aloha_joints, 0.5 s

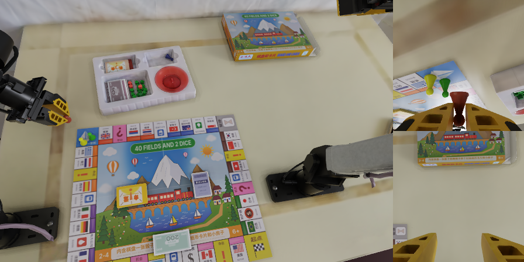R joints -13 78 97 -83 -5 -12, 279 -400 301, 46 -1 -89, -1 -100 1, 37. L joints -7 89 52 -54 31 -75, 235 236 67, -6 -50 -86, 93 -33 13, 8. Camera -78 6 558, 43 -16 -89, -16 -98 10
[-0.124, 1.548, 0.910, -0.937, 0.538, -1.313, 0.09, -0.233, 1.356, 1.701, -1.451, -0.087, -0.205, 0.40]

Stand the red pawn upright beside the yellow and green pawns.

[-0.136, 1.584, 0.829, -0.822, 0.639, -1.342, 0.04, -0.233, 1.356, 1.701, -1.451, -0.087, -0.205, 0.39]
